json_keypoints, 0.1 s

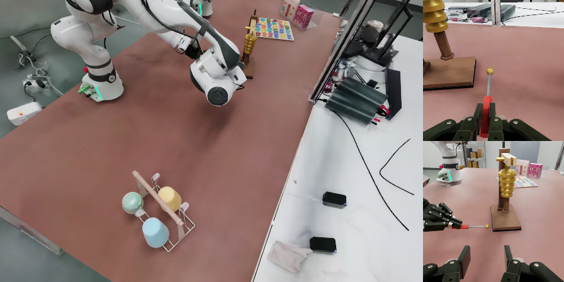R 568 -298 192, -21 89 -40, 97 24 1, 49. L 403 -118 79, 84 23 -50, 25 -97 -3, 14. Camera 848 -1136 859, -22 56 -80, 89 45 7
{"right": {"points": [593.4, -404.5, 240.5, 534.1, -305.8, 192.0, 601.6, -289.4, 192.7]}, "left": {"points": [303.0, -145.6, 138.9, 407.6, -134.4, 78.7, 399.3, -101.7, 79.7]}}

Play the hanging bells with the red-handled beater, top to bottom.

{"right": {"points": [593.4, -404.3, 240.3, 533.7, -305.8, 191.8, 601.9, -289.1, 192.5]}, "left": {"points": [302.7, -150.4, 111.5, 406.3, -138.2, 51.3, 402.0, -118.5, 51.4]}}
